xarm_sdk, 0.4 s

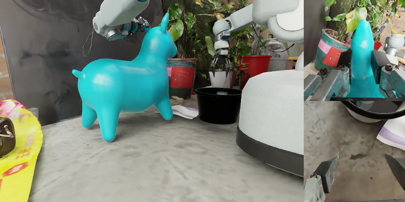R 354 -309 206, -18 26 -95, 72 69 5, 70. L 548 97 453, 29 -95 8, -85 -22 48, 22. Camera -193 794 295, 70 -69 -20, -70 -71 0
right.set_servo_cartesian([354.2, -309.0, 205.9, 176.9, -17.8, 134.7])
right.set_gripper_position(590)
left.set_servo_cartesian([548.2, 96.7, 453.5, 80.9, -60.8, 24.9])
left.set_gripper_position(187)

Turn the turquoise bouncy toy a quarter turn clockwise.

right.set_servo_cartesian([354.1, -308.8, 205.8, 176.9, -17.8, 134.7])
right.set_gripper_position(595)
left.set_servo_cartesian([507.4, 88.4, 452.6, 81.5, -60.6, 17.4])
left.set_gripper_position(0)
